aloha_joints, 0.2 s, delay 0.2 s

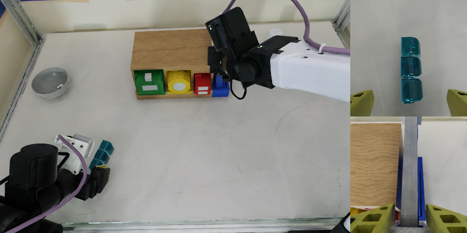R joints 35 100 73 -18 27 25, 431 -95 163, 77 0 -63, 0 -100 -1, 28. L joints -17 19 11 -38 -1 4, 184 250 62, 67 -19 -71, -32 -94 -5, 70. Camera -41 14 619, 54 4 -84, -1 -100 -5
[-0.294, 0.329, 0.195, -0.655, -0.012, 0.071, 0.75, 0.617, 1.750, 1.272, -0.306, 0.464, 0.431, 0.30]

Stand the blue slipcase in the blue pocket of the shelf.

[-0.294, 0.329, 0.195, -0.654, -0.012, 0.071, 0.76, 0.587, 1.794, 1.299, -0.353, 0.385, 0.442, 0.00]
